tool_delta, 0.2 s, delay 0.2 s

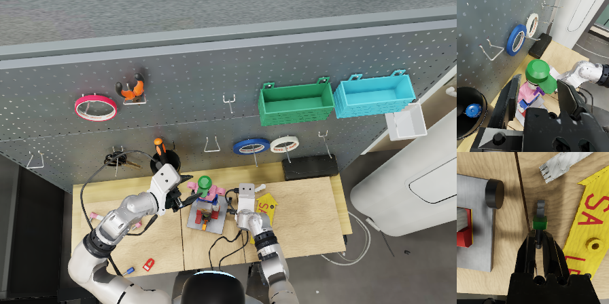R 61 1191 228, 0 97 26, 100 2 -9, 9. L -80 866 239, 74 50 46, 51 3 -86, 46. Camera 1257, 1 93 36, 100 -1 0

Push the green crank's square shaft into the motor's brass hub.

R512501462500500500491 L500500500500500500501
